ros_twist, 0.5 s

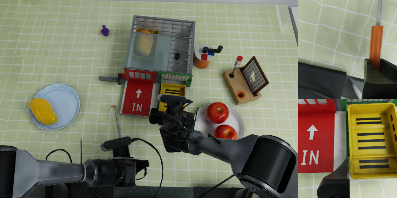R 274 -68 46, 57 -4 -82, -10 -100 -2, 92. L 85 82 45, 16 9 -98, 25 -97 -5, 16. Camera -6 0 850, 38 2 -92, 4 -100 0

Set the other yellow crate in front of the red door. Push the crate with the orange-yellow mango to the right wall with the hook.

right_twist: {linear: {x: 0.000, y: 0.000, z: 0.000}, angular: {x: 0.00, y: 0.00, z: 0.00}}
right_gripper: {position: 0.082}
left_twist: {linear: {x: 0.069, y: 0.032, z: 0.058}, angular: {x: 0.20, y: -0.02, z: -0.65}}
left_gripper: {position: 0.000}
